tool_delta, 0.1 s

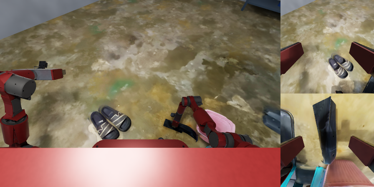R 281 988 405, 4 100 -3, 46 1 89, 91. L -437 501 468, -4 68 74, 100 2 3, 92. Base. Camera 1109, 0 83 56, 100 0 0

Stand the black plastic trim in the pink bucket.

R510497500500500499501 L500500500500500500499 B500500500
